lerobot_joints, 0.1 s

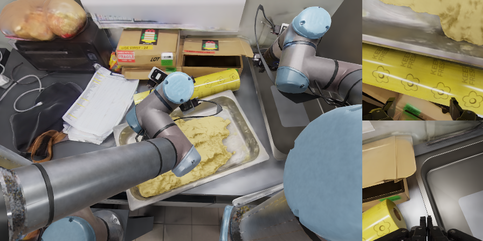R joints 76 -80 113 -144 -85 182, 607 -283 168, 35 1 -94, -23 -97 -9, 4. L joints 38 -82 127 -153 -59 -76, 525 62 142, 57 11 -81, -44 87 -20, 80. Camera 81 2 769, 43 4 -90, 4 -100 -3
{"right_j1.pos": 75.8, "right_j2.pos": -79.8, "right_j3.pos": 113.5, "right_j4.pos": -144.1, "right_j5.pos": -85.0, "right_j6.pos": 181.7, "right_grip.pos": 4, "left_j1.pos": 38.4, "left_j2.pos": -82.2, "left_j3.pos": 126.7, "left_j4.pos": -152.8, "left_j5.pos": -59.2, "left_j6.pos": -76.5, "left_grip.pos": 92}

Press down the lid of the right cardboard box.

{"right_j1.pos": 77.6, "right_j2.pos": -78.0, "right_j3.pos": 111.0, "right_j4.pos": -143.7, "right_j5.pos": -85.8, "right_j6.pos": 179.7, "right_grip.pos": 2, "left_j1.pos": 39.1, "left_j2.pos": -83.0, "left_j3.pos": 128.8, "left_j4.pos": -154.7, "left_j5.pos": -57.3, "left_j6.pos": -77.2, "left_grip.pos": 91}
